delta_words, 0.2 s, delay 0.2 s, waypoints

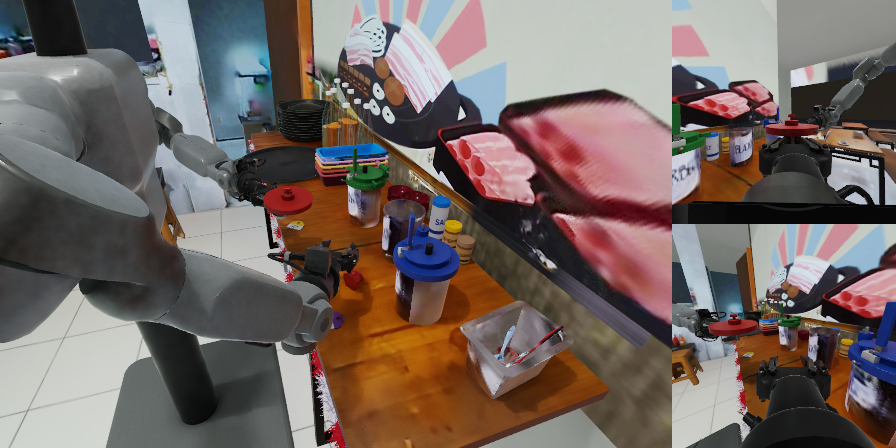R 9 460 647, 21 24 95, 98 0 -21, 56. L -128 412 755, 70 -7 -71, -71 1 -70, 10. Camera 590, 0 53 85, 100 1 0

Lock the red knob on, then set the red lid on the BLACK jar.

R left 14 down 55 near 42 tipnear 3 cw 24 tipleft 3 open 6 L right 0 close 10
